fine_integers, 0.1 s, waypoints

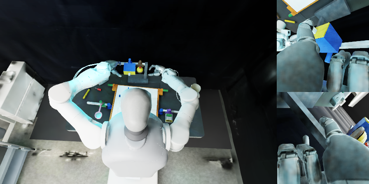R 641 -109 151, 7 69 -72, -99 11 0, 46, tips -52 -70 201, -48 -126 201, -24 -78 97, -3 -79 92, 16 -86 81. L 552 159 286, 11 -26 -96, 99 12 8, 91, tips -59 49 196, -59 157 195, -24 80 99, -4 81 93, 14 86 82. Camera -173 -13 1281, 47 1 -88, 2 -100 1
64128,-10853,15125,-16635,18567,6720,4567,-5154,-6969,20053,-4752,-12601,20119,-2442,-7821,9726,-319,-7897,9179,1584,-8557,8142,55186,15881,28551,19192,21448,-1725,9148,-5875,4906,19554,-5947,15670,19513,-2394,7998,9871,-429,8086,9289,1449,8598,8247

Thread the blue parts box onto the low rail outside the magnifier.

65685,-9380,15218,-16559,18357,6930,4810,-5147,-6982,20051,-4746,-12582,20117,-2441,-7819,9728,-319,-7897,9179,1583,-8557,8142,57905,11878,30145,19294,21080,-1695,9440,-5870,4919,19557,-5940,15654,19518,-2394,7998,9870,-429,8086,9289,1449,8598,8247
